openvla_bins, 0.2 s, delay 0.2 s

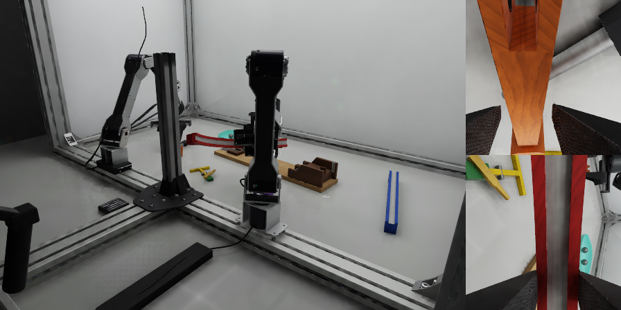R 38 -36 1136, -34 13 93, -5 -99 12, 28. L -239 -50 1415, 16 96 -21, 92 -7 39, 43. Camera 500, 0 -93 -36

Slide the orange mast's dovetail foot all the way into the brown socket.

128 128 128 128 128 128 0 128 132 127 128 128 128 123
